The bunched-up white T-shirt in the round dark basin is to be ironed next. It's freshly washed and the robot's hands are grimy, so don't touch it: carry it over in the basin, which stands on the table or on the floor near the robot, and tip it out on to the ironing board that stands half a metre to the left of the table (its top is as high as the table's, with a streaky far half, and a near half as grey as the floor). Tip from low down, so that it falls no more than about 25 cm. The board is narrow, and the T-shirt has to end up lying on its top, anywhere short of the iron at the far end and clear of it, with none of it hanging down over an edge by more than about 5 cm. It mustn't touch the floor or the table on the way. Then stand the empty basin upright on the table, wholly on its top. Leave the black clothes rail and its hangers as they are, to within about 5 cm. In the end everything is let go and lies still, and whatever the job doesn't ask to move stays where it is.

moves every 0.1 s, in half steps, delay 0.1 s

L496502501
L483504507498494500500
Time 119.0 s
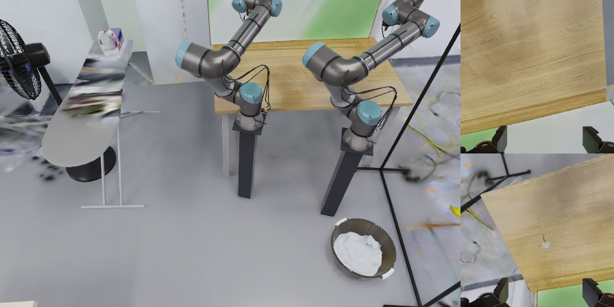C549 R703719636514586549403502524087 L534721679513587548403500526088

L462510514498488500500
L437518522496478501500
L407524528494470501500
L377532531494460503500
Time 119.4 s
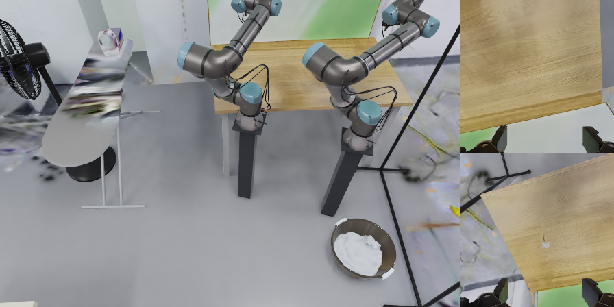C549 R703719636514586549403502524087 L530722681510587548402500521088

L347540529492452501500
L317548523490444501500
L290556514488438502500
L263562497488432500500
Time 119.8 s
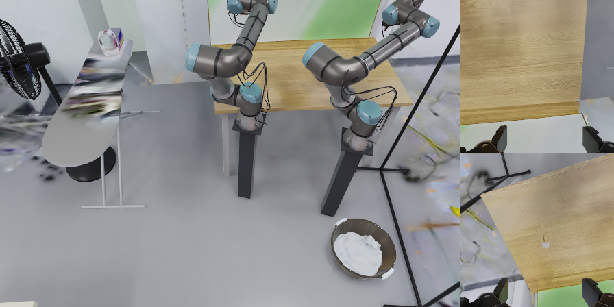C549 R703719636514586549403502524087 L513727684501589546400499502088

L242568476486428498500
L298554474490444500500
L287558453490440498500
L275564431489436496500
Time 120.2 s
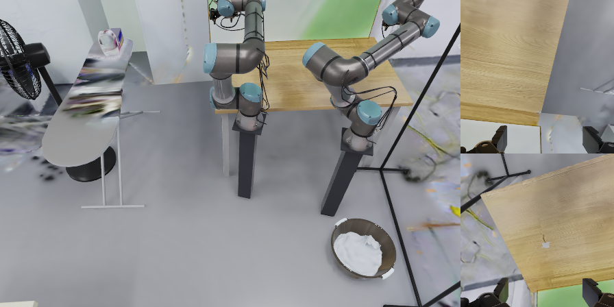C549 R703719636514586549403502524087 L485734683489591540403499475088

L250574400489428496500
L301560413491442495500
L293564388491440493500
L291568362491436493500
